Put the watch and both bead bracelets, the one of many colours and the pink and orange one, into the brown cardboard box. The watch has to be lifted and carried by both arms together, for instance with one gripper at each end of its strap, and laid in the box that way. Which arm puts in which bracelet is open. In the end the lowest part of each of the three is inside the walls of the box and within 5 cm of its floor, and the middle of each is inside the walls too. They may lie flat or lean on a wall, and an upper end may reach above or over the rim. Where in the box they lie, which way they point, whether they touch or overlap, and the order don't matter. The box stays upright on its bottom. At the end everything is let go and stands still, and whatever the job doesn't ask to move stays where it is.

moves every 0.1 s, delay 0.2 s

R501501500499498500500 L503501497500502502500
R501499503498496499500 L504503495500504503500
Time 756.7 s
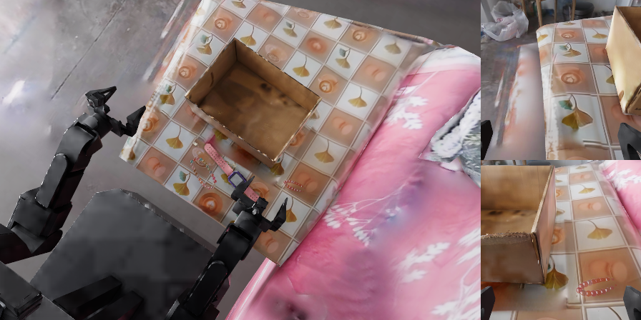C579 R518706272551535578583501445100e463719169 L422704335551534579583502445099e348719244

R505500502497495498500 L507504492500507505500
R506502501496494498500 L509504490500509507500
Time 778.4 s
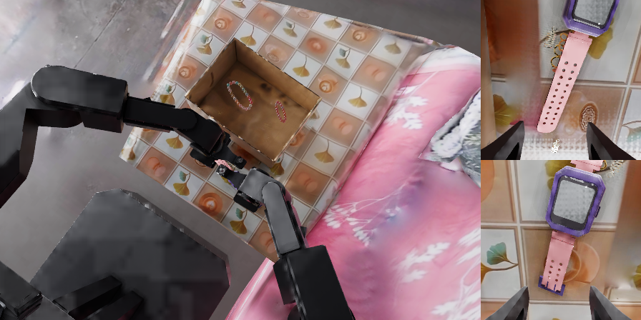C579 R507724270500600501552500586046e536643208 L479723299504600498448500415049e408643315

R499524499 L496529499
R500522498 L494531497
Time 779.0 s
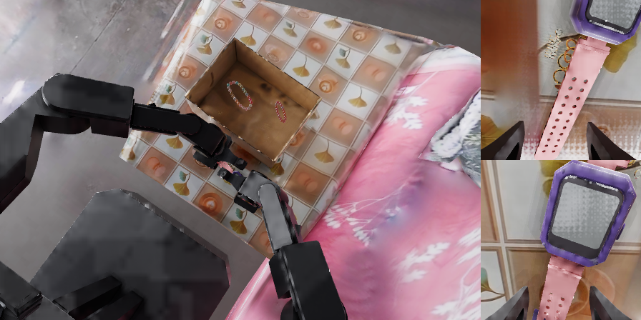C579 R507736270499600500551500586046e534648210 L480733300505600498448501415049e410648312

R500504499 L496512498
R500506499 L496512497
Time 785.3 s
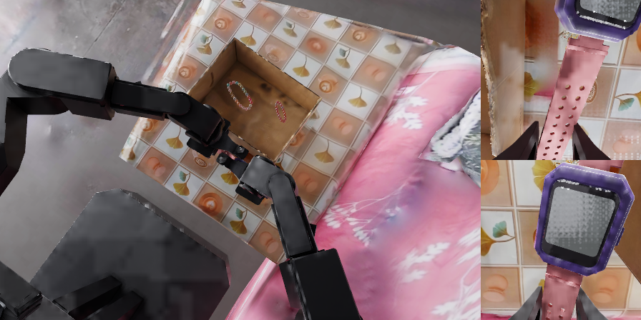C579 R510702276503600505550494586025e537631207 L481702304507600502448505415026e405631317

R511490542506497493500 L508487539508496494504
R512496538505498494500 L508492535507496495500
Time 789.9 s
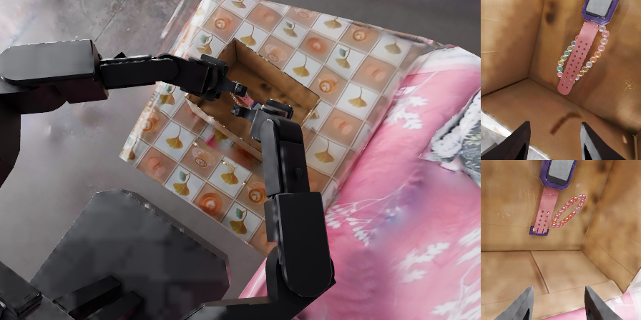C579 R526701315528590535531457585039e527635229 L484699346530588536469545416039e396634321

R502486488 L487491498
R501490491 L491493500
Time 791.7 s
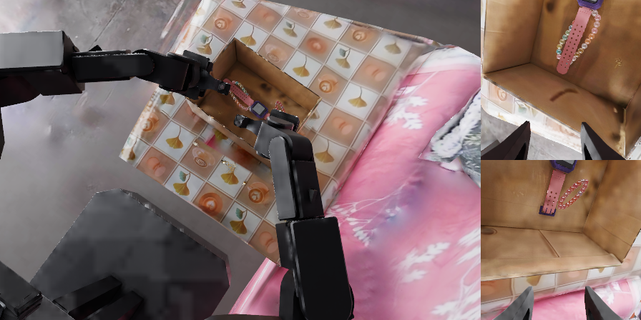C579 R527693308527589537530456585039e532632219 L476693344532588535468545416039e386631324

hold
hold
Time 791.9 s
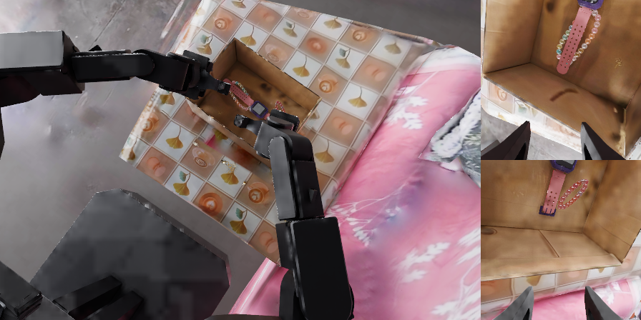C579 R527693308527589537530456585039e532632219 L476693344532588535469545416039e385631324

hold
hold
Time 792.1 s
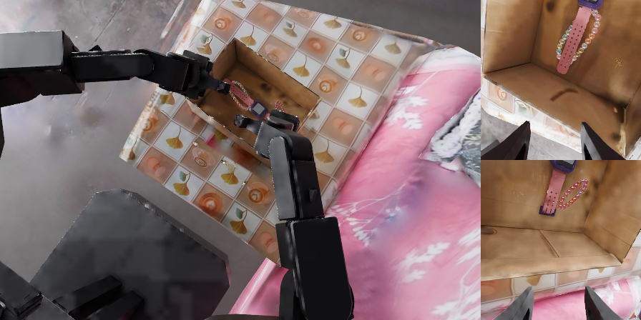C579 R527693308527589537530456585039e532632219 L476693344532588535469545416039e385631324

hold
hold
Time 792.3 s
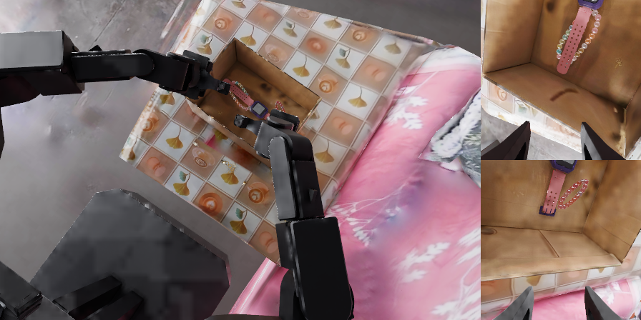C579 R527693308527589537530456585039e532632219 L476693344532588535469545416039e385631324

done
